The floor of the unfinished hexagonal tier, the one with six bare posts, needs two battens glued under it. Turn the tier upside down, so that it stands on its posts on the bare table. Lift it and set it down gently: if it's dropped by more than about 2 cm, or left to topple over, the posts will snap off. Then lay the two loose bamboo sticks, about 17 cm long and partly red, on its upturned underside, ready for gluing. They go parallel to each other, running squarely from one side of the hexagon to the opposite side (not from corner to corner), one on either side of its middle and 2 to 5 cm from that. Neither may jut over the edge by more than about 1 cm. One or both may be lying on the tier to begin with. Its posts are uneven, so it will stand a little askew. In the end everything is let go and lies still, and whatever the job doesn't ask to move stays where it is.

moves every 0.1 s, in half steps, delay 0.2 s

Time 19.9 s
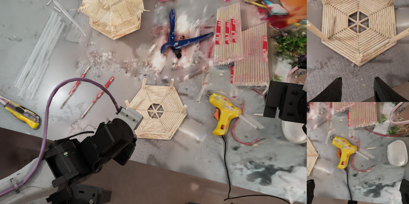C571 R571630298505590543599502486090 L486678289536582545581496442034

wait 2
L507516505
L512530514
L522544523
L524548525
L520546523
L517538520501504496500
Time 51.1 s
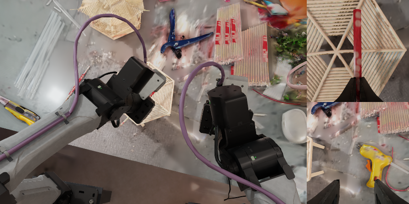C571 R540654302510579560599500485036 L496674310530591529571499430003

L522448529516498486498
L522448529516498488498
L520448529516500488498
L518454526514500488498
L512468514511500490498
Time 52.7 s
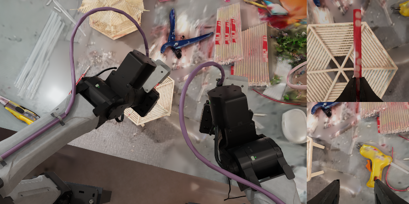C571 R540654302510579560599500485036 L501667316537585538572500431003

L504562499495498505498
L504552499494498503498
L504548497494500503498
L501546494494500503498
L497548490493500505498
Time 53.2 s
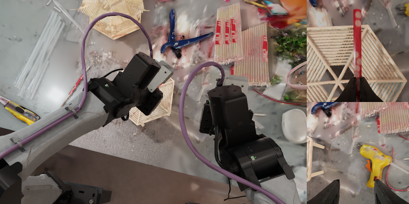C571 R540654302510579560599500485036 L503674318536585539572500431003

L494550489493500505498
L494550489493500505498
L494546487493500505498
L494540489493500505498
L494536489493500505498
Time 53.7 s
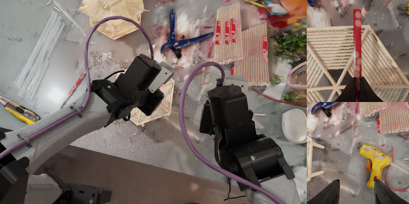C571 R540654302510579560599500485036 L503677319537584539572500431003

L494534487493500505498
L492536487491500505498
L492536485491500507498
L494532487493500505498
L497518490494500503498
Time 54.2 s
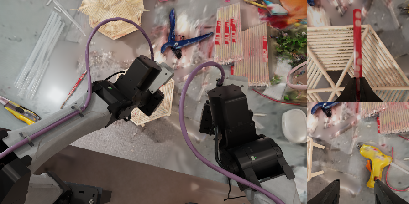C571 R540654302510579560599500485036 L503678319537585539572500431003

L499506496
hold
hold
L500500500500500500520
L500500500500500500520
L500500500500500500515
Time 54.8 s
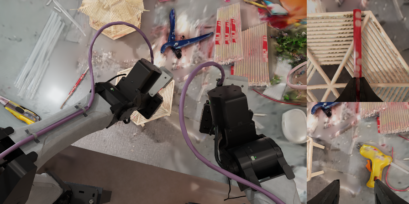C571 R540654302510579560599500485036 L502681317535586537573500431005

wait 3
L500476500
L500454500
L484422504498498500500
L471394510500496500500
L443418512498494500500
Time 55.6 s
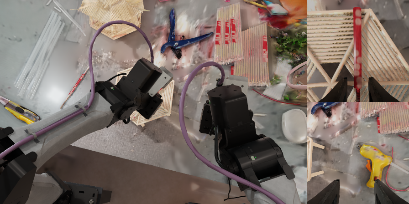C571 R540654302510579560599500485036 L502680317534587535573500431022

L417458514495492505500
L402500508491494509500
L406516506489496510500
L408516503491498507500
L412512505493500505500
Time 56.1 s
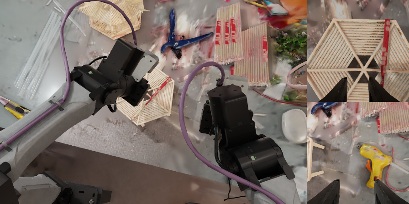C571 R540654302510579560599500485036 L493670322531587538577500437022

L414510506492500503500
L416510506492500503500
L416510506492500503500
L416514504493500505500
L418518504491500505500
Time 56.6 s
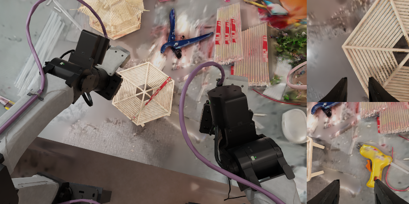C571 R540654302510579560599500485036 L473674327524591534582500443022

L419522502489502506500
L420526504488502504500
L420522506488500504500
L426516509492502503500
L451506507494504501500
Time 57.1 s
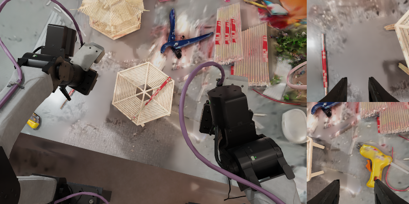C571 R540654302510579560599500485036 L455678330519593531586500448022

L461498510498504500500
L465494511498504500500
L463496509
L467498509498502500500
L475496506
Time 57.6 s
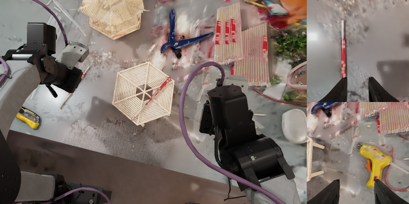C571 R540654302510579560599500485036 L445681331516595528587500450022

L480494505498502498500
L482494505
L482494505
L482494503498502498500
L482494505
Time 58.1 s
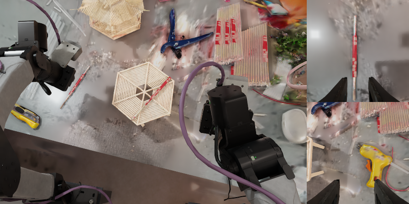C571 R540654302510579560599500485036 L439683333514595527587501451022

L488492504
L494492501
L498492498
L498490500
L498490498
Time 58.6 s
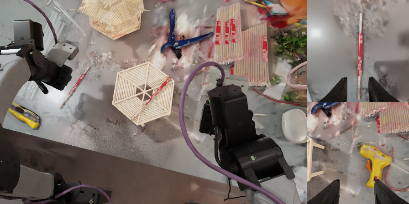C571 R540654302510579560599500485036 L437683334513595527587501452022

L498490500
L500492500
L502496498
hold
hold
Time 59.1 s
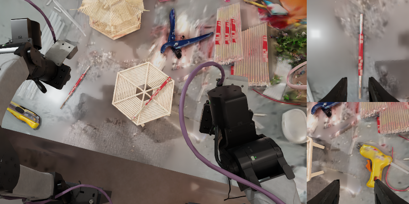C571 R540654302510579560599500485036 L436682334514595527587501451022

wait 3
L501522504
L503544506
L505568507
L507582503498502500500
L509574505
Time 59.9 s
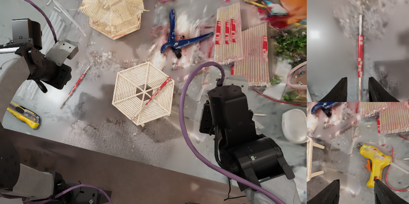C571 R540654302510579560599500485036 L436685334515595526587500450022

L508560511
L508546511506502501500
L507532507
L507528503
L506528499
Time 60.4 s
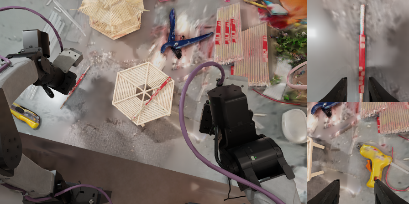C571 R540654302510579560599500485036 L436697335515596525587499450022

L506532497
L507534493
L507532493
L507530493
L507528493
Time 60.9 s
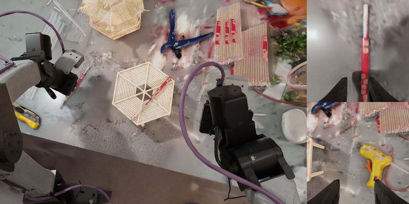C571 R540654302510579560599500485036 L436700336515595526587500450022

L507522493
L507518493
L507514493
L507514491
L508514489
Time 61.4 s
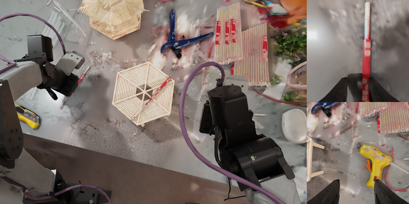C571 R540654302510579560599500485036 L436702336515595527587500450022

L506514489
L506512489
L505508495
L504502497
hold
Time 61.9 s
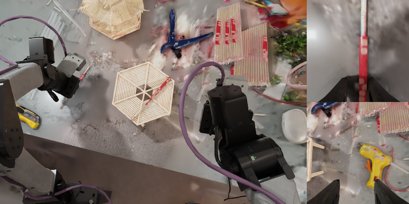C571 R540654302510579560599500485036 L437704335515595526587500450022

hold
hold
hold
L500502498498500500478
L500502498498500500478
L499502496498500500492
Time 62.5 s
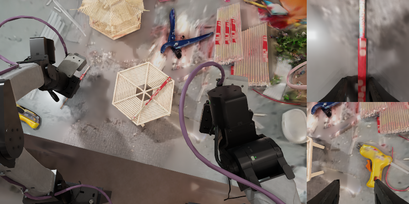C571 R540654302510579560599500485036 L437704335515595527586500450015

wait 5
L500476498
L500454498
L500406498
L499362506
L514332514510502501498
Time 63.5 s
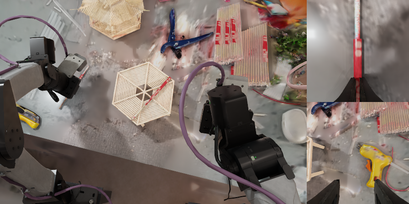C571 R540654302510579560599500485036 L437703333516596523586498450003

L529330508510504499498
L555374486504506497498
L569414476499508496498
L575438473501508496498
L551450487
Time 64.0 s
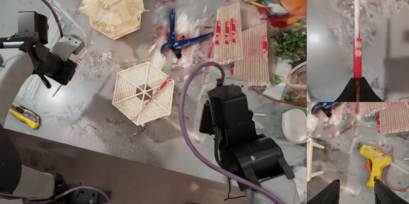C571 R540654302510579560599500485036 L443677335517595526584500446003

L552450496512502498498
L561454503516504498498
L577456503518506495498
L561460505516504496497
L558464508516502496498
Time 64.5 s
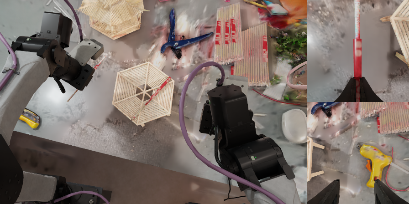C571 R540654302510579560599500485036 L457674329520596521580496440003

L564466507518502495498
L572464508520504495498
L564464509520504495498
L551466515519500493497
L543466516517498493498
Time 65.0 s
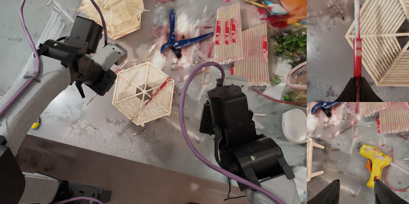C571 R540654302510579560599500485036 L472673325523595520575496434003

L543466518517500493498
L541466516517500493497
L535466521517500493497
L528466524517498493497
L526466525518498495497
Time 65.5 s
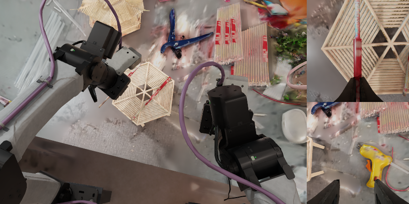C571 R540654302510579560599500485036 L480672323525595521573496432003

L526466527518500495497
L526466527517500493498
L526466528517500493498
L522466529517498493498
L518466530515498494498
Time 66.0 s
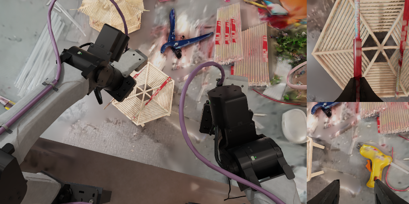C571 R540654302510579560599500485036 L484672321526594521572496431003

L515466530515498494497
L513468531515498494497
L510470529516498496497
L510470529516498496498
L510472527514500496497
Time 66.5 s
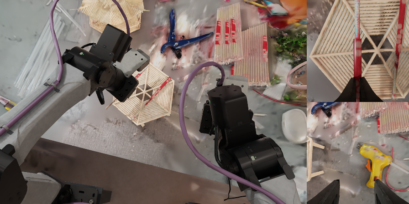C571 R540654302510579560599500485036 L485672322526594522572496431003

L507480519510500497498
L503488510506500497497
L500496502
hold
hold
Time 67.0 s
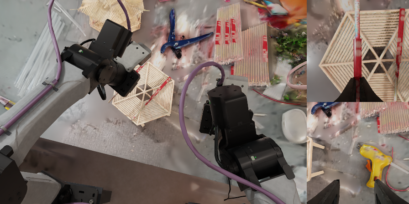C571 R540654302510579560599500485036 L486668325528592528573499431003

hold
hold
hold
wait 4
L502518502
L507536507
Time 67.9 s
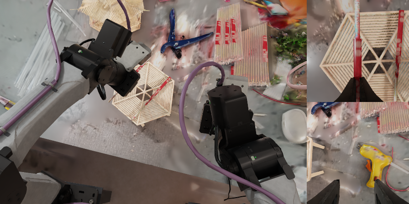C571 R540654302510579560599500485036 L487668325528592529573499431003

L509550509
L509558509
L509560509
L509554507
L509546505
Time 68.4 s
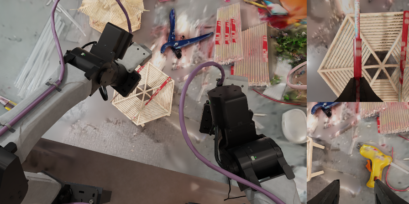C571 R540654302510579560599500485036 L487671327529591530573499431003

L507542503
L504538501
L504540499
L501542496494500503497
L501542496494500503498
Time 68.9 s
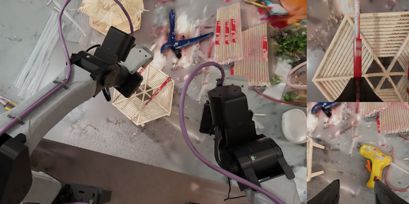C571 R540654302510579560599500485036 L488676328529591530572500431003

L501538494494500503498
L501532496494500503498
L501528496494500503498
L499526494492498503498
L499528492493500505497
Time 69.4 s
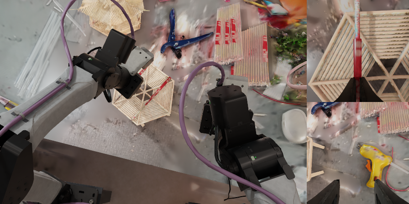C571 R540654302510579560599500485036 L488678328530590531572500431003

L499526492493500505497
L499522494494500503497
L499514496
L500506498
hold
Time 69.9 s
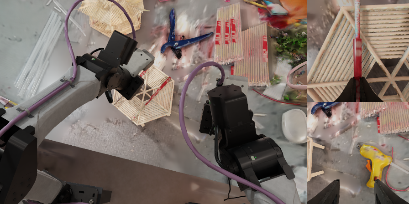C571 R540654302510579560599500485036 L488681328528592528572499431003

hold
hold
L500500498500500500520
L500500498500500500520
L500500498500500500515
hold
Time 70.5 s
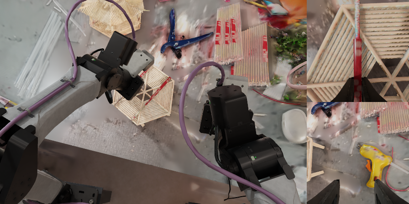C571 R540654302510579560599500485036 L488682328528592528573499431015

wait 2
L500478500
L500456500
L500414498
L502374498
L503350477504500497507
L499352452502500500507
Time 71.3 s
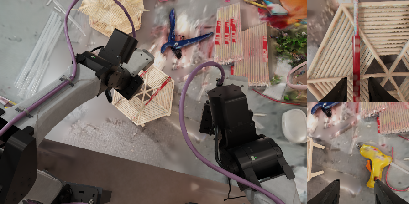C571 R540654302510579560599500485036 L489678327527592527573498431022

L495370424496500503511
L492382414493498505508
L487420435493496505500
L482454460495494505500
L479482479495494505500
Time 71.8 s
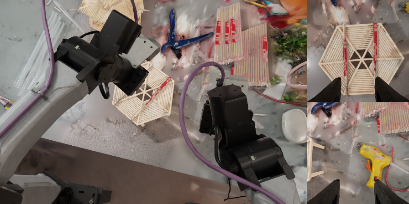C571 R540654302510579560599500485036 L492653321530590530571499430035

L482488490497496505500
L487486496
L492482499
L496482501
L498484502
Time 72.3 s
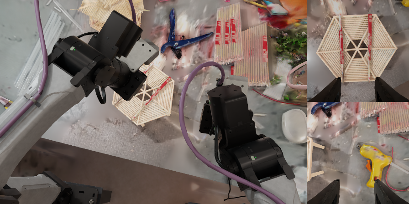C571 R540654302510579560599500485036 L490650316527592527572499431036

L498490500
L498494498
L500496500
hold
hold
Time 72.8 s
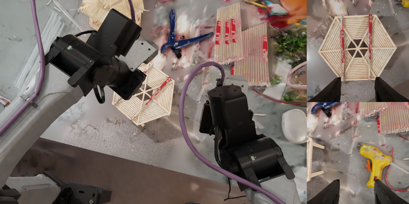C571 R540654302510579560599500485036 L490648316527592527572499431036

hold
hold
hold
hold
hold
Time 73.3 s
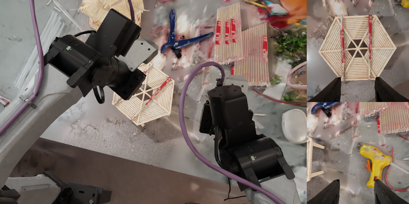C571 R540654302510579560599500485036 L490647316527592528572499431036

hold
hold
hold
hold
hold
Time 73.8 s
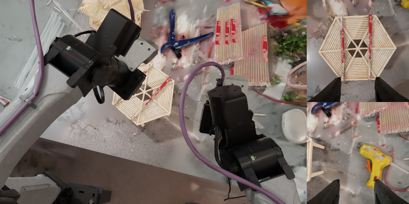C571 R540654302510579560599500485036 L490647316527592528572499431036

hold
hold
hold
hold
hold
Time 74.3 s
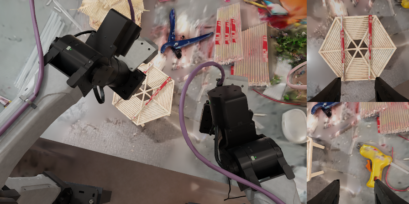C571 R540654302510579560599500485036 L490647316528592528572499431036

done
